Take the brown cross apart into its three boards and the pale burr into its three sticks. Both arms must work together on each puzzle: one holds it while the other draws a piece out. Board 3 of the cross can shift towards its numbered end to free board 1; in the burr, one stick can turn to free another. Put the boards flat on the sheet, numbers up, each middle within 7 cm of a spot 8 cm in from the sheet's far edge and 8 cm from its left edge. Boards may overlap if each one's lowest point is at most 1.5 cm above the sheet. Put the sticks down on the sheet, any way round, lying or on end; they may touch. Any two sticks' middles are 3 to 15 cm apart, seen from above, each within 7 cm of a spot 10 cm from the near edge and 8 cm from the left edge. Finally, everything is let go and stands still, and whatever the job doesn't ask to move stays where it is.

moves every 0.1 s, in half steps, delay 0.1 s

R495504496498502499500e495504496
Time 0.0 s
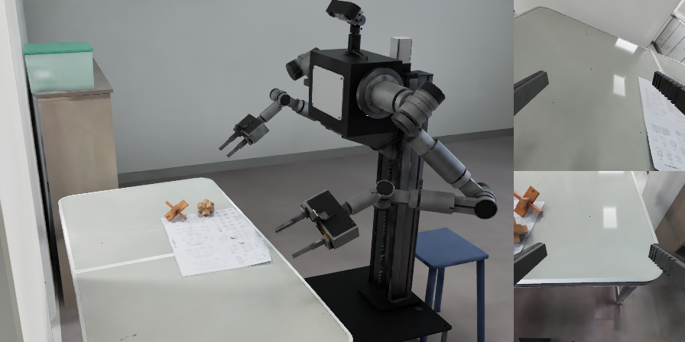C520 R469675789425559470465502593093e581657847 L519676599412537471458467585092e658657618

R482510484490506496500e482518484
R465526470478514492500e467532468 L498496499
R451538449471520488500e451542452
R443544426467522487500e435550438
R435544401464520484500e422548429
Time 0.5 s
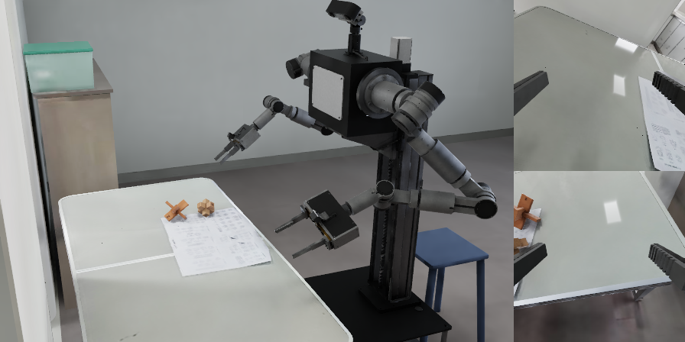C520 R462683782427561470478520595093e573664839 L519676599412537471458467585092e658657618

R433542380465518482500e407544418
R432530366468518485500e399536415
R434516357471514488500e398524413
R438502355477512490500e397512415
R444488363484510494500e400502420
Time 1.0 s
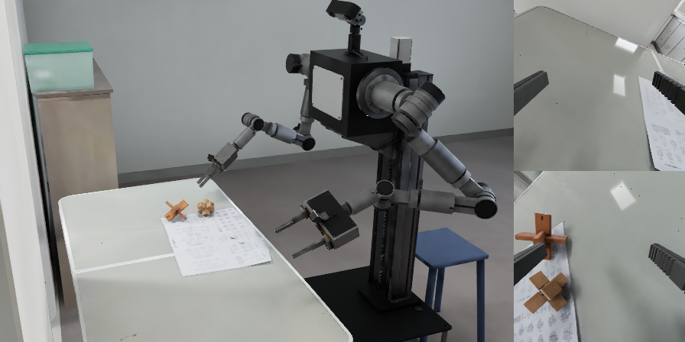C520 R445695746432563464502552586092e548673817 L519676599412537471458467585092e658657618

R450478381490508499500e412492428
R457476404490506502500e428488442
R467476428495504503500e446488458
R480480459e466490475
R489484482e485496490
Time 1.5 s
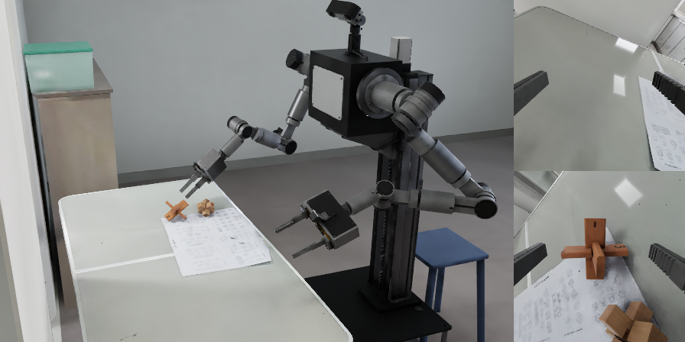C520 R436692725430562464507557582092e532672804 L519676599412537471458467585092e658657618

R494490495
R497492497
R496492499
R496492499
R498496499
hold
R493504499499500502460 L489502501495504493460
R489508498499502502460 L476502500492510488460
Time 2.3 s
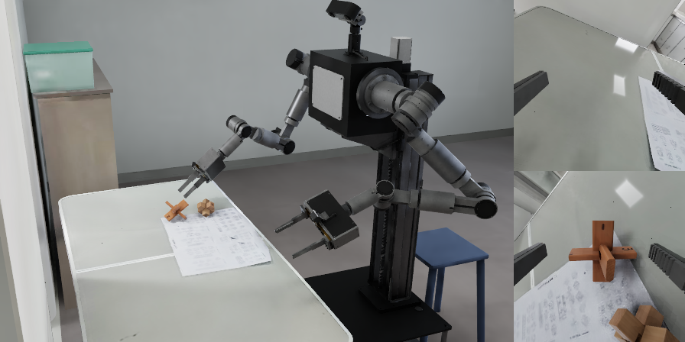C520 R435691723430561463507557582088e530671802 L518677599412538471458468585087e657657617

R491508498500502500460 L476496500494510489460
R490508496500500500473 L477498501492510488473
R487510497500500500486 L475500502491510486486
R490508496500500500495 L479498500492508491495
R490508496 L477498501492508491500e452488442
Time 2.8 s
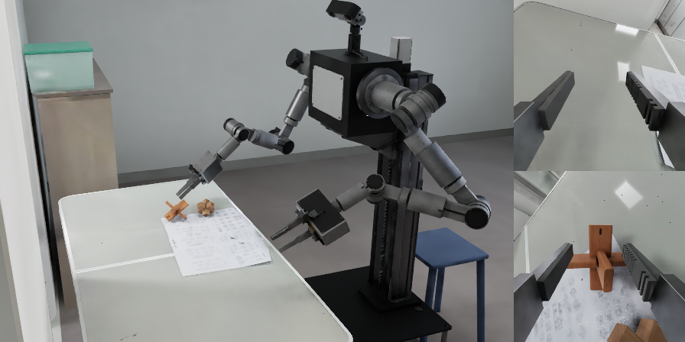C520 R432694723430561464508557582045e529671802 L513677600415546476463479590045e645657601

R488510495 L475500502491510486500e439484433
R490508496500502503500 L477496499492510488500
R490508496 L477498499494510489500
R491510495 L476498500492510488500
R490508496 L479498500491508489500
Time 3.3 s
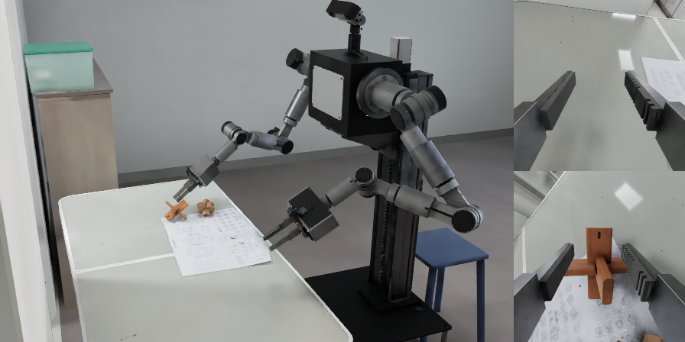C520 R430696722429561465508557582043e528671801 L507677600418554480469489594043e632653587

R490506496 L479498500492508491500
R491506495 L480498501495508490500
R493506496 L482498500495506490500
R494506498 L484498500494506492500
R493504496 L484498500495506493500
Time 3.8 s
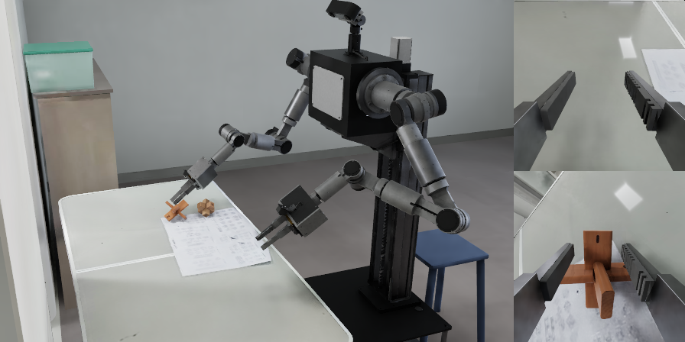C520 R427698722429561465508557582043e527670801 L502677601422560482475497597043e620650580

R494504498 L486498501495506493500
R494504498 L487498499495504493500
R495504496 L489498501497504495500e475482480
R495504496 L489498501497504497500e479480482
R497504497 L491498498495504496500
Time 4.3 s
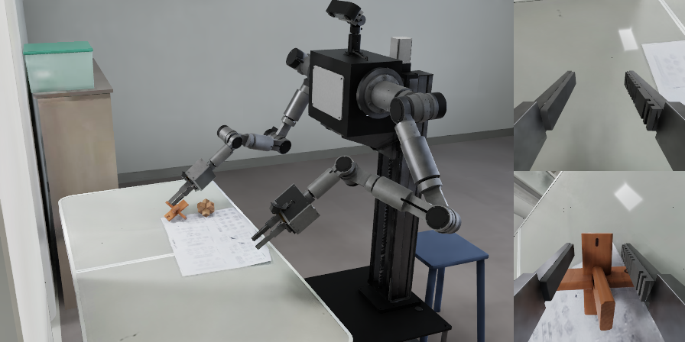C520 R426699721428561465508557582043e526670800 L499677601425564483480502598043e613647577

L494500500
R497502497 L493498499497502497500
R496502499 L494500500498502496500
R497502497 L492498501498502496500
L492500501497504497500
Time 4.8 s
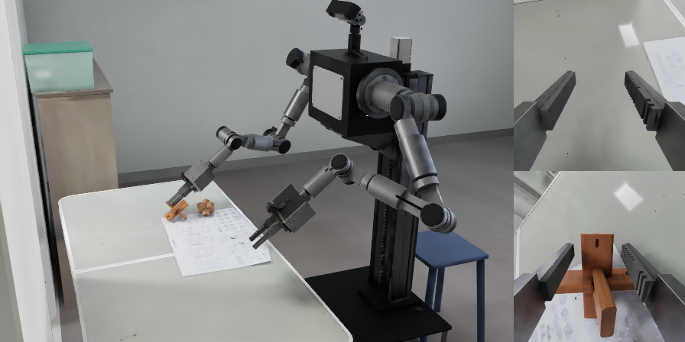C520 R425700721429561465508557582043e525670800 L497677600427566483482505598043e609645575

R497502500 L494500500497504497500
R496502499 L494500500
R497502497 L492498501498502496500
R497502497 L492500501e481484489
R497502497 L493498499497504497500e484484488
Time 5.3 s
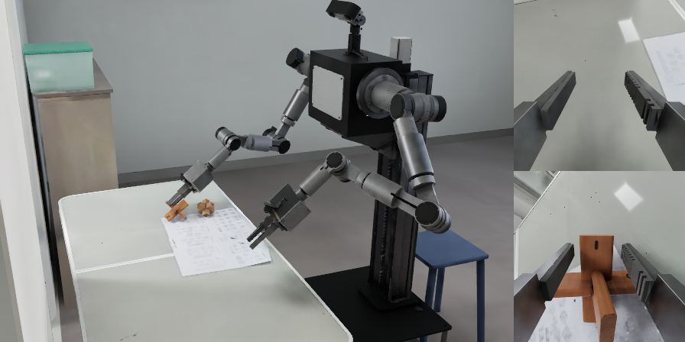C520 R424701720429561465508557582043e525669799 L495677601429568484485508599043e605644574

R497502497 L494498498497504497500
L496500502
hold
hold
hold
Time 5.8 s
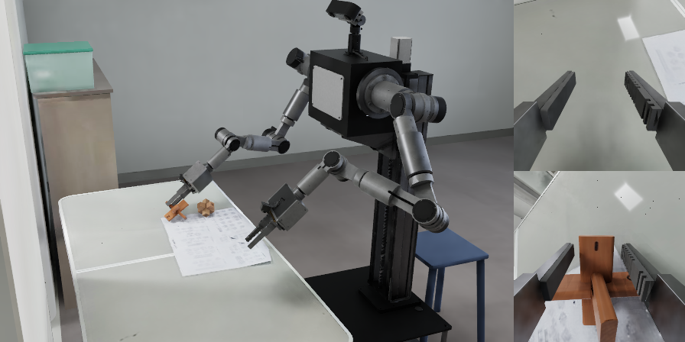C520 R424701720429561465508557582043e525669799 L494677601429569484487509599043e604642572

hold
R501500498499500502460
R501500496496500502460
R500500497496500502467
R500502500499500502473
R500492500500500500473
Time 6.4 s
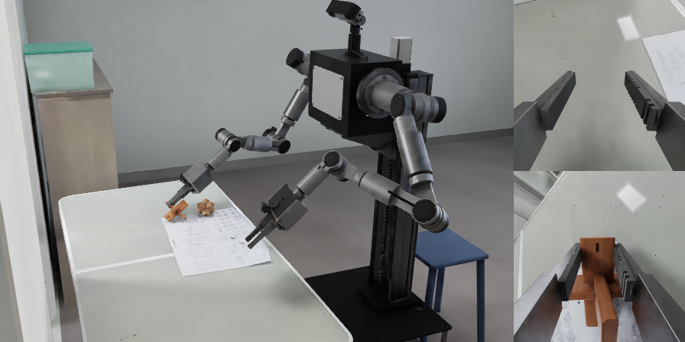C520 R424701719428559463507559581027e525670799 L494677601429569484487509599043e604642572

R500482500500500500473
R500480500
R501480498
R500480500
R500480500
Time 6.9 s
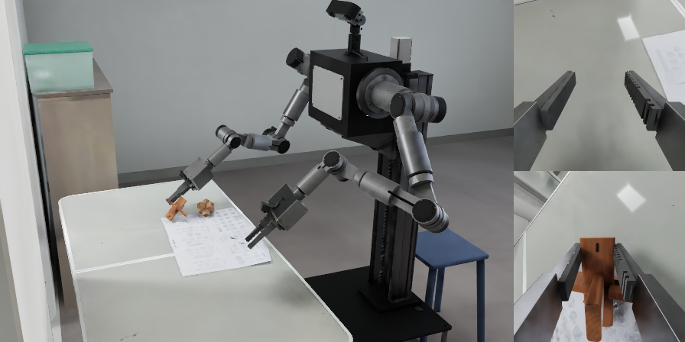C520 R424697719428559464507558581027e525669799 L494677601429569484487509599043e604642572

R500488500
hold
hold
hold
R500498497500498500490e499500502
R503498487500494500490e494498500
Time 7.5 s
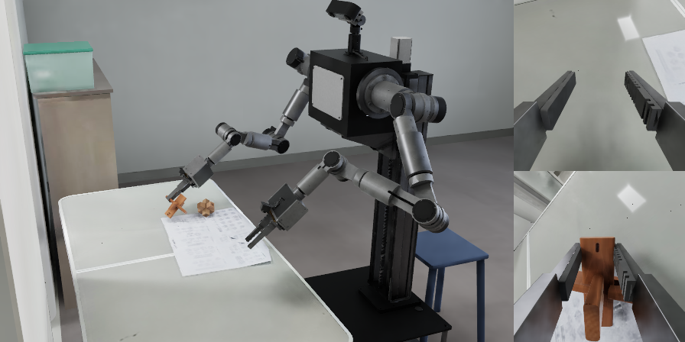C520 R424695719428559463507558581027e524669799 L494677601429569484487509599043e604642572

R507500477502488501490e493498499
R513500467504482501490e490496499
R517498456504478501490e486496498
R518494449503474503490e483494498
R520492443502470504490e482494500
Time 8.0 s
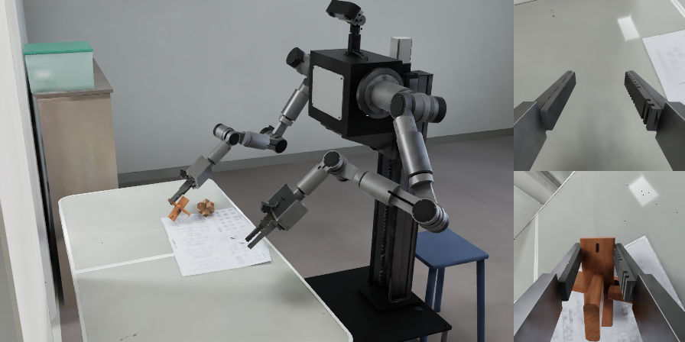C520 R427694710434560454493556582027e521668798 L494677601429569484487509599043e604642572

R526488437502466504490e479492500
R528484437500464506490e477490499
R528478437499464510490e476490500
R528474437498464511490e474488499
R527468439498462511490e471486496
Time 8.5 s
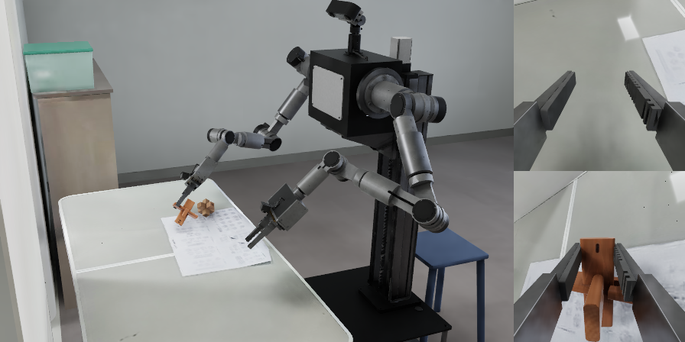C520 R434690694448556435463554576027e516666798 L494677601429569484487509599043e604642572

R526464440497464513490e471486496
R522458445492466515490e472486499
R518454452490468518490e473486500
R513450458490470518490e472484499
R507446461491472519490e470482498
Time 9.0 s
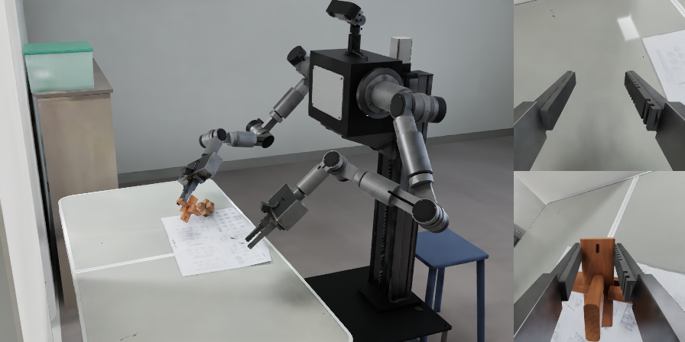C520 R441680679465546418433549556027e508662798 L494677601429569484487509599043e604642572

R501442469489476519490e472482499
R495442475487480521490e475484502
R489444479487484521490e475484502
R485444484487488521490e476484500
R479446490487490518490e479484500
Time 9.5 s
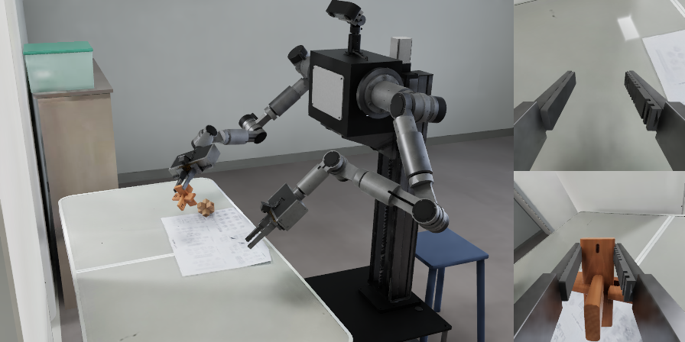C520 R440665671475531408415539536027e501658798 L494677601429569484487509599043e604642572

R477450493488492516490e479484500
R474452496488496516490e480484498
R474456499491498516490e483486501
R475462502494498513490e484486500
R477468501494498510490e487488499
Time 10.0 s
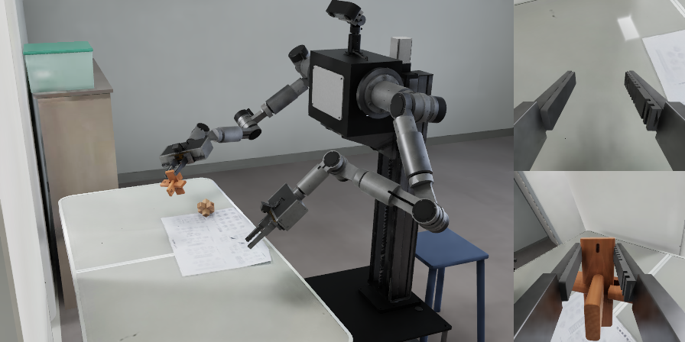C520 R434652670477518404408527527027e496654798 L494677601429569484487509599043e603642572

R480476501493500508490e490492499
R486482501495500506490e494494500
R492490501e497496500
R496496502e499500502
hold
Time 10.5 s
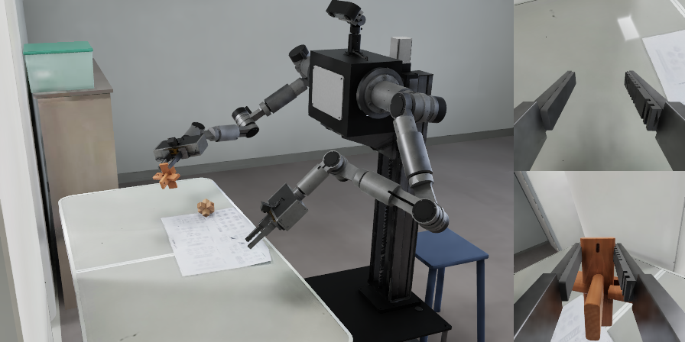C520 R430647670477512404406523526027e494652797 L494677601429569484487509599043e603642573

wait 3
L494500500500500497500e490502502
L476502503500502497500e477510511
L452502509501506498500e462522525
L432500520505508497500e444532539
L415494537508512497500e425532552
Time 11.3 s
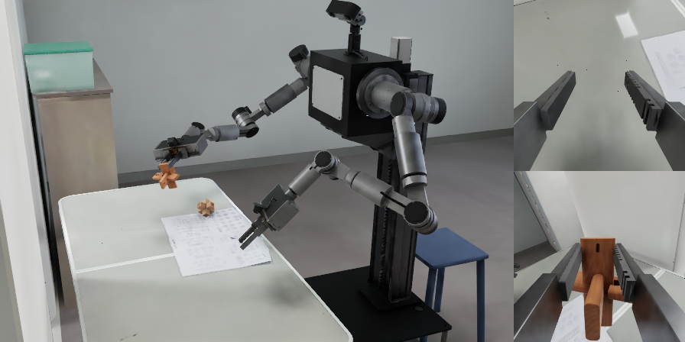C520 R430647670476513404406523526027e494652798 L486678602431571488491509599043e594645578

L400484556513518498500e411528563
L393474579520522499500e401520573
L391460606524528500500e393510582
L395444629527534502500e392496587
L406428647530538505500e397484588
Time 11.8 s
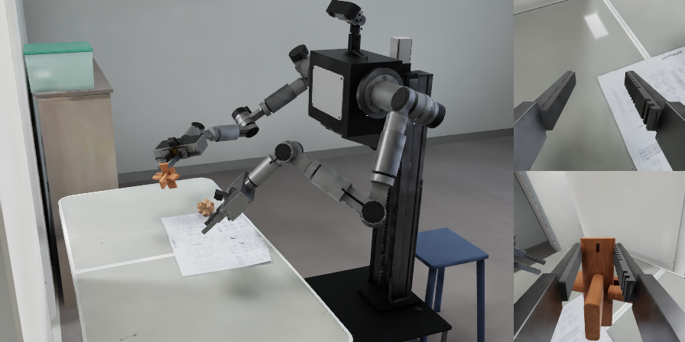C520 R430647670476513404406523526027e494652798 L459671625433572516515492599043e571649597

L421416657530540508500e405474587
L439412654529538509500e419468580
L458416639526532510500e437468569
L475430608519526509500e454472553
L487456563510516506500e472482532
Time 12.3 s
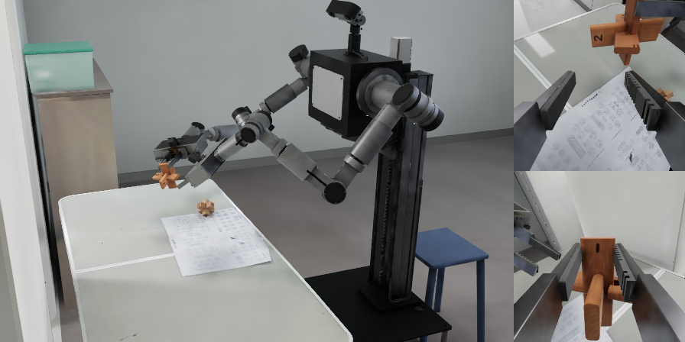C520 R430647670476513404406523526027e494652798 L445652658438560550544474586043e552644614

L495482524504506501500e489492512
L499496504
hold
hold
hold
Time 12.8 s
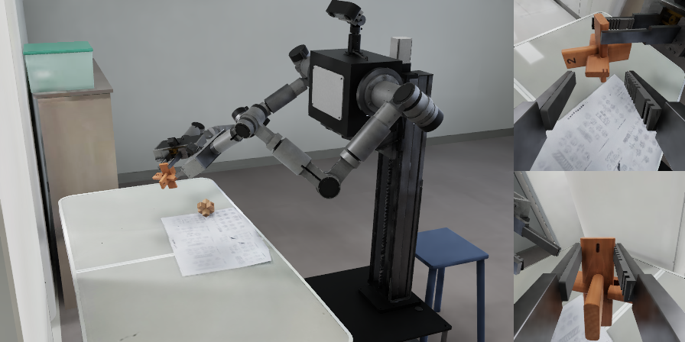C520 R430647670476513404406523526027e494652798 L444648664439558555548472583043e549642618

L484514512e496498510
L457542534503502500500e486492525
L453546539e483490528
L477522520e491494516
L496502505
hold
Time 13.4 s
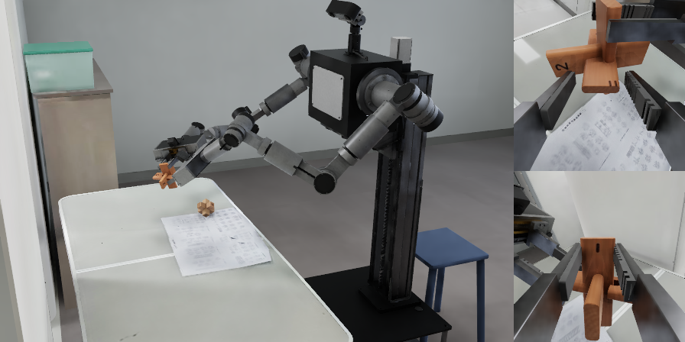C520 R430647670476513404406523526027e494652798 L437656670440557556549470582043e547641622

hold
hold
L500498500501500498460
L499496502503500497460
L499496502501500498467
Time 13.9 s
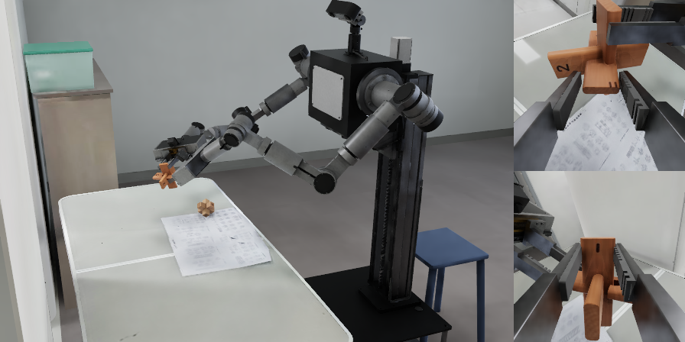C520 R430647670476513404406523526027e494652798 L436655669440557556549470582030e547640622

L500498500500500500474
L500500500500500500474
L500500500501500498474
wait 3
R501500498504512501490
R501502496509526502490
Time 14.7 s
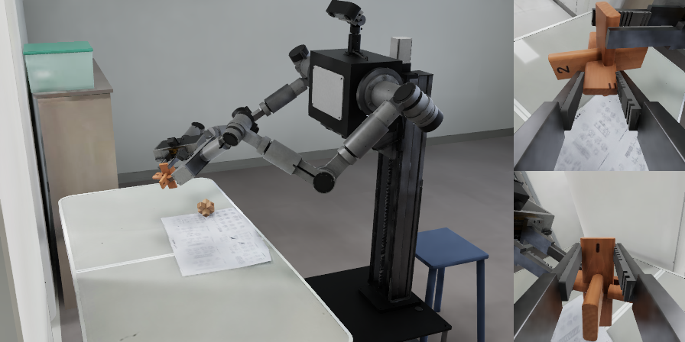C520 R430647670475513404407523528027e495652797 L436655669441557557549469582027e546640622

R501500496510528506490
R500498494512528508490
R498500496512528505490
R502498494512528505490
R504498498506516502490
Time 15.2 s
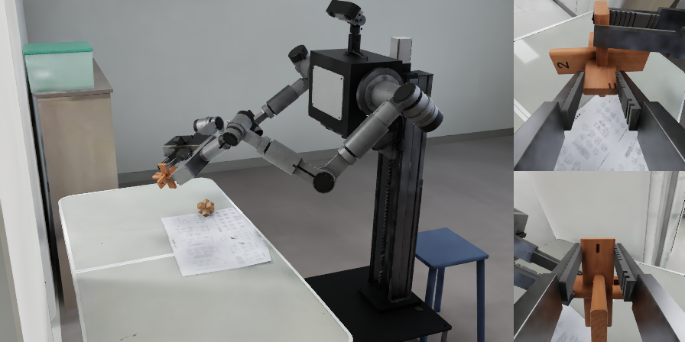C520 R429647670450521416417516553027e498655795 L436655670441557557549469582027e546640622

R506498502
R503500505
R503498505
R503498505
R503498505
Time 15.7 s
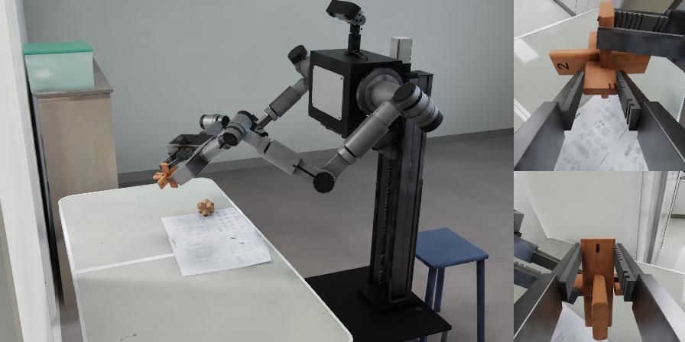C520 R430647670446522418419515557027e503657792 L437655669441557557549469582027e546640622

R503498505
R502496504
hold
hold
hold
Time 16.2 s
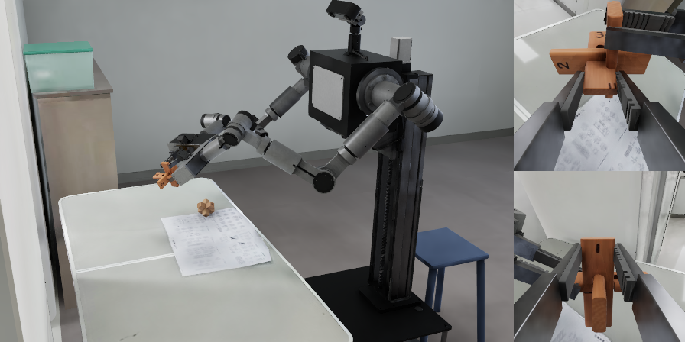C520 R431646671447522418419515557027e503658793 L437655670441557557549469582027e546640622

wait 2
R506498511
R511494521
R513492522
R513492522
R511492523
R511494523
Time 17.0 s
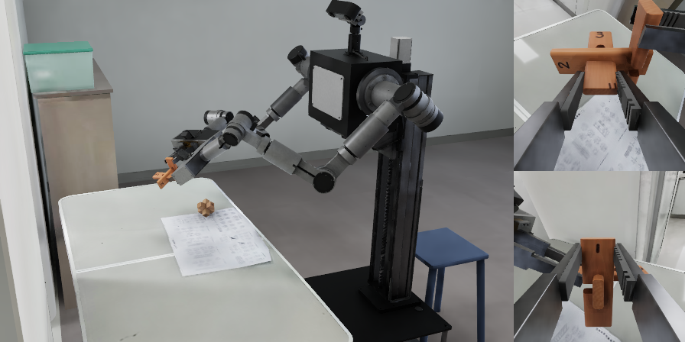C520 R434644676447522418419515557027e505659796 L436655670441557557549469582027e546640622

R511494521
R510496519
R507498514
R509498511
R512498511
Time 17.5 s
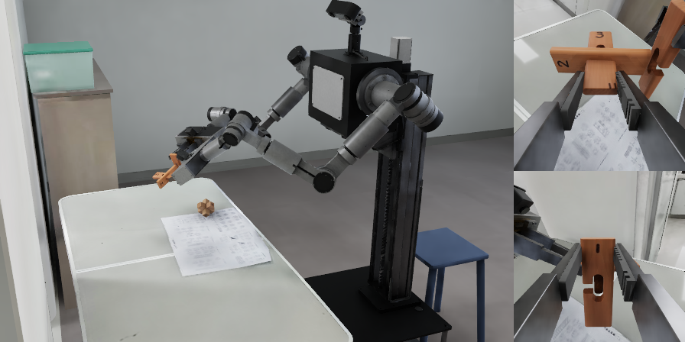C520 R437643680447522418419515557027e506661799 L436655670441557557549469582027e546640622

R511500509
R509500508
R509500508
R509500508
R508500507
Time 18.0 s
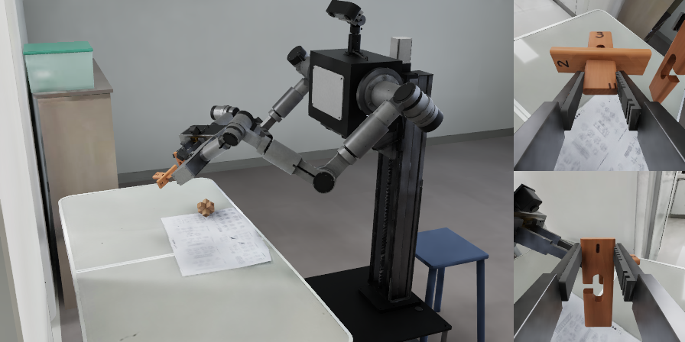C520 R439642683447521418419515557027e508662801 L436655670441557557549469582027e546640622

R507502504
R507502504
R507502504
R507502504
R507502504
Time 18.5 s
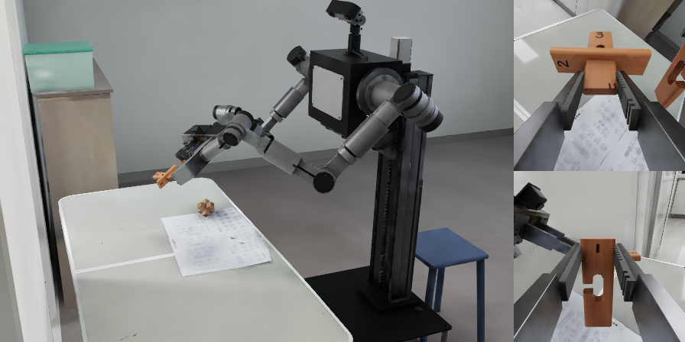C520 R441642684447521418419515557027e509663802 L436655670441557557549469582027e546640622

R506502502
R504502501
R506502502
R506500502
R506500502
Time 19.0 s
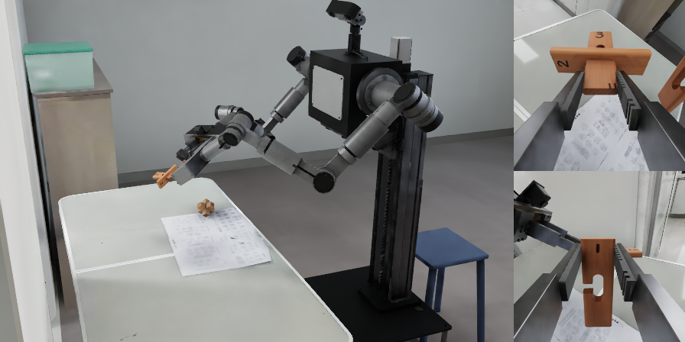C520 R443643684447522418419515557027e510664802 L436655670441557557549469582027e546640622

R506502502
R506502502
R506502502
R506502502
R506502502
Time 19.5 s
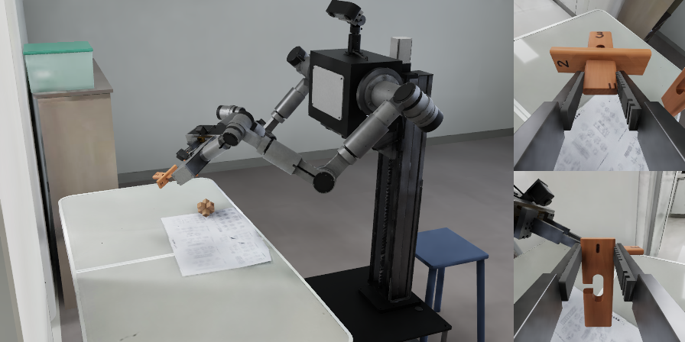C520 R444643685447522418419515557027e511665803 L436655670441557557549469582027e546640622

hold
hold
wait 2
R504508490501498498490e498498496
R515530462505494494490e493494481
R529562430511490491490e492490461
